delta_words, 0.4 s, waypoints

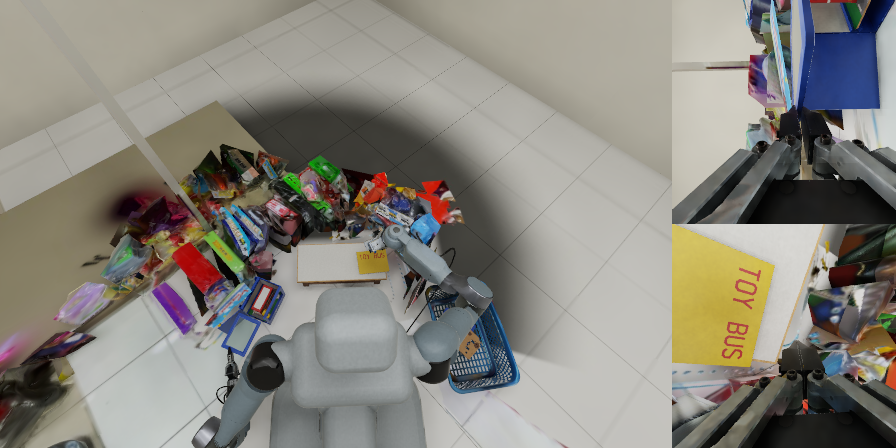R 172 1423 659, -19 91 36, -41 -41 82, 0. L -471 1501 179, -27 1 96, 0 100 -1, 4. Camera 1647, 0 88 47, 100 1 0

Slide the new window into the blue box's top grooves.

R right 0 tipaway 0 L left 1 down 10 away 2 tipaway 0 close 4
